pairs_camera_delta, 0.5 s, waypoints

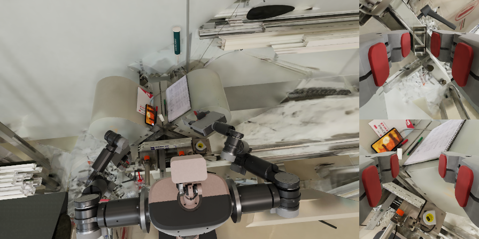R 57 -22 1263, -42 -19 89, 83 -48 29, 71. L -372 321 1527, 3 56 83, -59 68 -44, 39. Camera 1428, -3 -56 -83

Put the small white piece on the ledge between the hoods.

R: position x=+0 y=+0 z=+0 rotation rx=+0.0 ry=+0.1 rz=+0.1 grip=-1 | L: position x=+2 y=+1 z=+3 rotation rx=+0.5 ry=+0.3 rz=+0.0 grip=-15
